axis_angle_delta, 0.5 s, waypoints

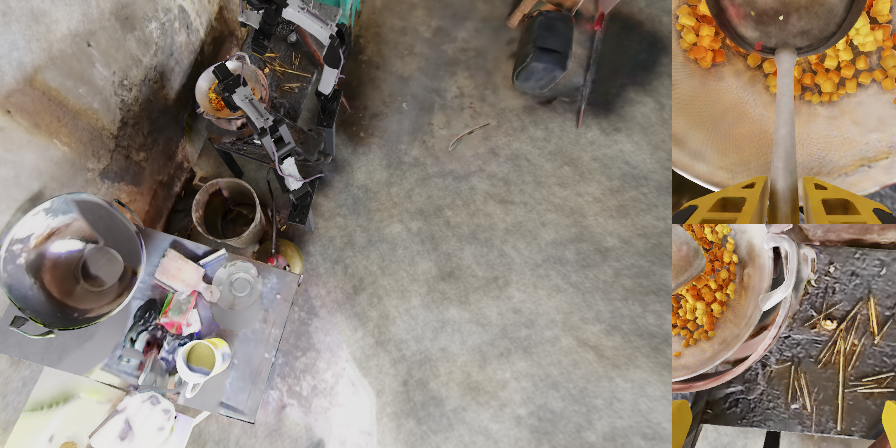R 277 -271 300, 43 0 -90, 1 -100 0, 94. L 319 -34 206, 28 -25 -93, -68 -74 0, 16. Camera -253 660 1458, 6 -24 -97, -97 -24 0

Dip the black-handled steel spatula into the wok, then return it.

right position: 0.0 0.0 0.0
left position: 0.1 0.0 -1.5; rotation: 0.65 0.69 -0.32 2.5; gripper: 0.0
